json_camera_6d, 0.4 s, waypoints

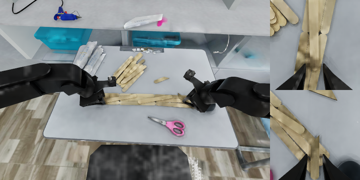R 213 38 488, -29 20 93, 72 -60 35, 29. L -132 38 485, 31 42 85, 18 85 -49, 32. Base. Camera 461, 0 -50 -86
{"right": {"position": [0.213, 0.038, 0.488], "rotation": [-0.630, -0.776, -0.029, 0.720, -0.598, 0.354], "gripper": 0.029}, "left": {"position": [-0.132, 0.038, 0.485], "rotation": [0.934, -0.305, -0.184, 0.183, 0.854, -0.488], "gripper": 0.032}, "base": [0.000, 0.000, 0.000]}

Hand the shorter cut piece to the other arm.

{"right": {"position": [0.210, 0.034, 0.471], "rotation": [-0.657, -0.754, 0.004, 0.703, -0.610, 0.367], "gripper": 0.030}, "left": {"position": [-0.131, 0.035, 0.468], "rotation": [0.951, -0.201, -0.237, 0.054, 0.858, -0.511], "gripper": 0.034}, "base": [0.000, 0.000, 0.000]}
